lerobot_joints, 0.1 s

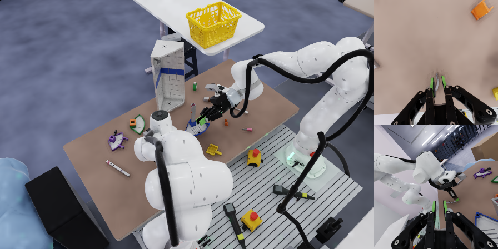R joints 8 -12 28 -148 111 114 -102, 318 56 216, -5 99 -13, 84 -3 -54, 25. L joints -7 -18 -19 -158 -9 139 -22, 343 251 32, -1 0 -100, 11 -99 0, 26. Camera -274 578 1171, 50 -38 -78, -60 -80 0
{"right_j1.pos": 8.2, "right_j2.pos": -11.5, "right_j3.pos": 28.2, "right_j4.pos": -147.9, "right_j5.pos": 111.3, "right_j6.pos": 113.9, "right_j7.pos": -101.9, "right_grip.pos": 28, "left_j1.pos": -7.2, "left_j2.pos": -18.1, "left_j3.pos": -19.4, "left_j4.pos": -157.9, "left_j5.pos": -8.9, "left_j6.pos": 139.4, "left_j7.pos": -21.9, "left_grip.pos": 30}

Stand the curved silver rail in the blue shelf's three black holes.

{"right_j1.pos": 8.2, "right_j2.pos": -11.5, "right_j3.pos": 28.2, "right_j4.pos": -147.9, "right_j5.pos": 111.3, "right_j6.pos": 113.9, "right_j7.pos": -101.9, "right_grip.pos": 29, "left_j1.pos": -7.1, "left_j2.pos": -17.4, "left_j3.pos": -19.7, "left_j4.pos": -158.4, "left_j5.pos": -8.7, "left_j6.pos": 140.6, "left_j7.pos": -22.2, "left_grip.pos": 30}
